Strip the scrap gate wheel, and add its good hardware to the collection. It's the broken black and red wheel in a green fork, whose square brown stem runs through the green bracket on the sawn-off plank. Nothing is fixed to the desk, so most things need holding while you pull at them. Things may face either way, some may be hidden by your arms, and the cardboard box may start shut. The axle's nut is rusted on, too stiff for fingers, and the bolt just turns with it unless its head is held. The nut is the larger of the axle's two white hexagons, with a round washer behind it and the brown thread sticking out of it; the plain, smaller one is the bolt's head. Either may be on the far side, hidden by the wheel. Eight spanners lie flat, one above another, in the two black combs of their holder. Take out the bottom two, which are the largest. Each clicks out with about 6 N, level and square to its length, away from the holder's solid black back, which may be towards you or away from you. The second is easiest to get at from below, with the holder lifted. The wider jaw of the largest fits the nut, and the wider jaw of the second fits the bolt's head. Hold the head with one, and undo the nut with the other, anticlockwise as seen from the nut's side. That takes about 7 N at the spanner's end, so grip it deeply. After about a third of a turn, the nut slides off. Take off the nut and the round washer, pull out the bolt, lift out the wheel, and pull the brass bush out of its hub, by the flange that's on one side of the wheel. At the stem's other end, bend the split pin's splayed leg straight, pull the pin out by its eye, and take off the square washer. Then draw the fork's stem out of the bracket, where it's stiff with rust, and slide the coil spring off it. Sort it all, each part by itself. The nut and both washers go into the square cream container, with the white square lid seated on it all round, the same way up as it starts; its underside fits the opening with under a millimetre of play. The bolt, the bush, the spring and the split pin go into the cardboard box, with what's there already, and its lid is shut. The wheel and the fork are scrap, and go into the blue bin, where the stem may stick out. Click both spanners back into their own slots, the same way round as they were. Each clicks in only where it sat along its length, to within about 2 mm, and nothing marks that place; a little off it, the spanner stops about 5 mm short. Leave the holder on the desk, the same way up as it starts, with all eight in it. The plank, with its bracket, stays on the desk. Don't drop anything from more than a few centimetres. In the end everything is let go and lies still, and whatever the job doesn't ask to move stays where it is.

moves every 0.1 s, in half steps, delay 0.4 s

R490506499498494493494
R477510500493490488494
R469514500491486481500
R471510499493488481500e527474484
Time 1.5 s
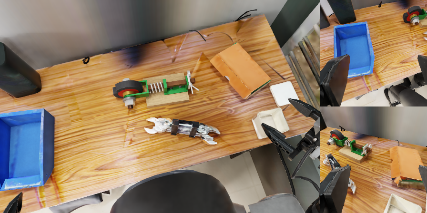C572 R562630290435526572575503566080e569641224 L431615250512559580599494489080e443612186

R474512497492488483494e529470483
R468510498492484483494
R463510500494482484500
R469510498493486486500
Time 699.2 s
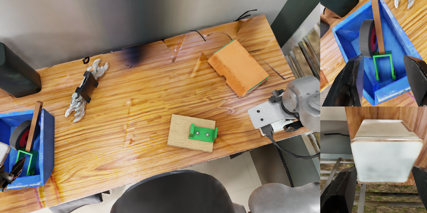C572 R575659294522598503472503596063e585588258 L420643271504579562589524463046e437592200

R498498506
R497498505
R497498505
R497498505
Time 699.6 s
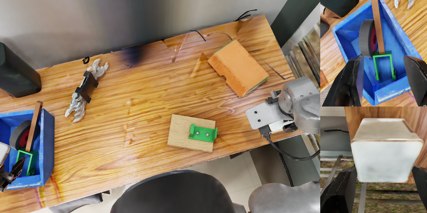C572 R575660294526597504472504596063e585589259 L420643271504579562589524463046e437592200

R497498505
R497498505
R497498505
R497498505
R497498505
R498498506
R497498505
R497498503
R497498503
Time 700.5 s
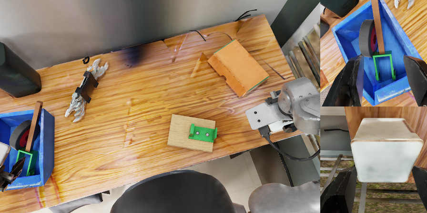C572 R575660294526596504472504596063e585589259 L420643271504579562589524463046e437592200

hold
hold
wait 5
R500500500500500500515
R500500500500500500515
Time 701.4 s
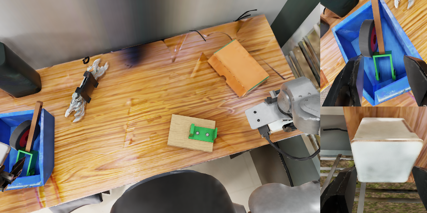C572 R575660294526596504472503596063e585589259 L420643271504579562589524463046e437592200

R500502500500500500510
hold
hold
hold
hold
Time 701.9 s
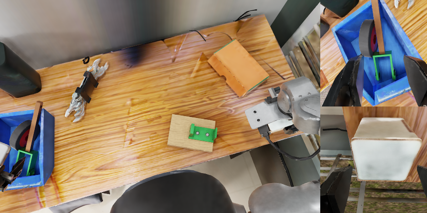C572 R575659294526596505472503596076e585589259 L420643271504579562589524463046e437592200

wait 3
R502474499
R502450501
R498432516
R494434531
R496434547
R500434554
R504454538
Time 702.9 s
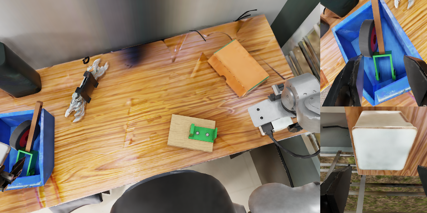C572 R576654295527596505471503596077e585587258 L420643271504579562589524463046e437592200

R505476520
R505490505
R501494504
R501494504
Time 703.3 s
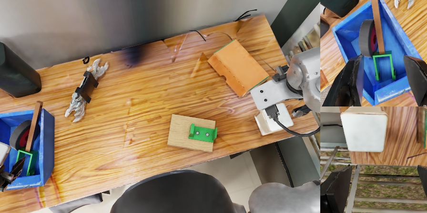C572 R574644302526596504471504596077e584587259 L420643271504579562589524463046e437592200

R501494504
R499496504
R499496504
R499496504
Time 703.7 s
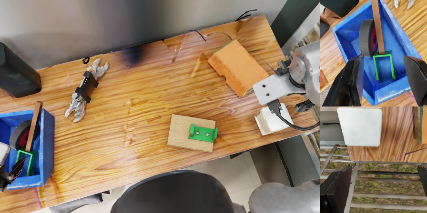C572 R575643303526596504471504596077e584588260 L420643271504579562589524463046e437592200

R501496504
R499496504
R499496504
R501496504
R501496502
R499496502
R499496502
R499496502
R499496502
R499496502
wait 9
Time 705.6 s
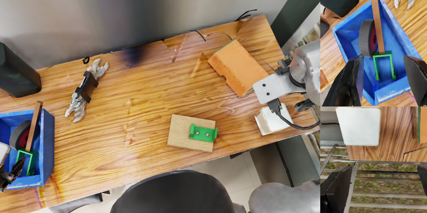C572 R575642303526596505471503596077e584588260 L420643271504579562589524463046e437592200

hold
hold
hold
hold
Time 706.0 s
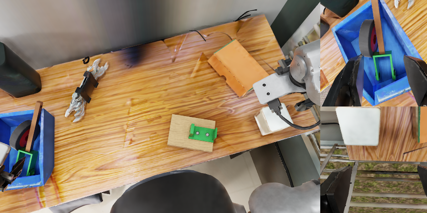C572 R575642303526596505471503596077e584588260 L420643271504579562589524463046e437592200

hold
hold
hold
hold
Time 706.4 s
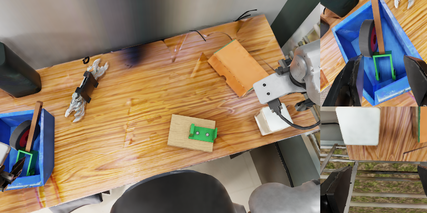C572 R575642304526596505471503596077e584588260 L420643271504579562589524463046e437592200

done
